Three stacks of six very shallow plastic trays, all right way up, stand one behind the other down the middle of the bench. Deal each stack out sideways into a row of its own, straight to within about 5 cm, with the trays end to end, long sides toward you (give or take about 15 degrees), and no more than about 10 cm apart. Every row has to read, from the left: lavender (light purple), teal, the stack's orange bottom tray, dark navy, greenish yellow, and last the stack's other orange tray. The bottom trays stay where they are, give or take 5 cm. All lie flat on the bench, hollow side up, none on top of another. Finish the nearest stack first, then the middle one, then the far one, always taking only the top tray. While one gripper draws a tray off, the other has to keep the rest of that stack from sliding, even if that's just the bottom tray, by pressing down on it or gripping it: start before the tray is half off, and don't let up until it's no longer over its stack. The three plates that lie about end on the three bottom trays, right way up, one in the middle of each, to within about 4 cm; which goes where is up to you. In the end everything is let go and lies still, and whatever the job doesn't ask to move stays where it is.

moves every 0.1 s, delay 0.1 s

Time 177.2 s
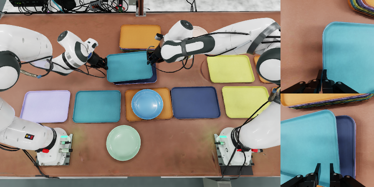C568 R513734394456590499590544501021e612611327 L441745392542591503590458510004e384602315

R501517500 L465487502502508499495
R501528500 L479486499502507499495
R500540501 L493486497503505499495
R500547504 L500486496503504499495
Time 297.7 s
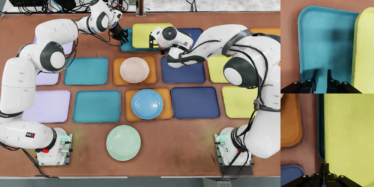C568 R535746433499590543499457590005e596622329 L473754453543590499590457501021e393654354

L506508510
L506507509
L506505507
L505505505
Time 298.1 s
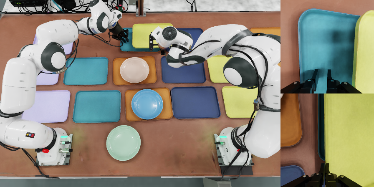C568 R535746433499590543499457590005e596622329 L474755455544590501590456501021e393655354

L504505503
L503505502
L502505500
L501505499
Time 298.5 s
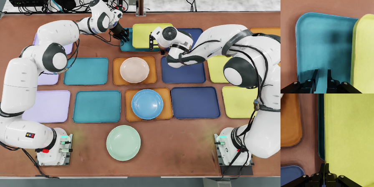C568 R535746433499590543499457590005e596622329 L475755456544590501590456501021e394656354

L500505498
L500505498
L500505498
R503500501 L500505498
R506500501 L499505498
R526500501 L499505497
R543500500 L499505497
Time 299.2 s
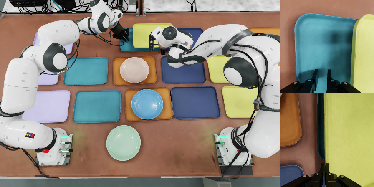C568 R536746434500590544499456590005e596622330 L475755456544590502590456501021e394657354

R569500499 L499505497
R588497496 L499505497
R600494493 L499505497
R603492490 L499505497
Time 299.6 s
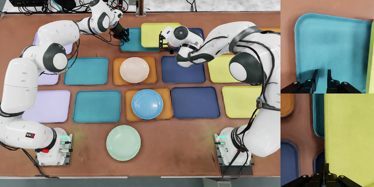C568 R558748437500590544500456590005e604618331 L475755456544590502590456501021e394657354

R602490488 L499505497
R599491487 L499505497
R597491488 L499505497
R596492489 L499505497
